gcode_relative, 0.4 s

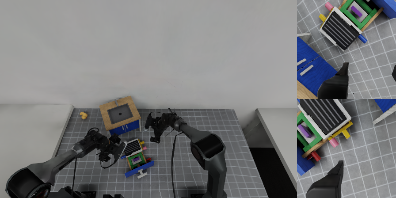R 350 -59 117, 11 29 -95, 97 -25 4, 99. L 229 161 153, 17 -10 -98, -87 46 -20, 74. Camera -78 -27 965, 63 1 -78, 1 -100 0

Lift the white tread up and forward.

T1 G91 G1 X-20.0 Y17.0 Z-1.4 A-3.1 B1.0 C9.9 S99.6
T2 G91 G1 X-9.2 Y48.0 Z-10.2 A-5.2 B0.0 C10.5 S74.1
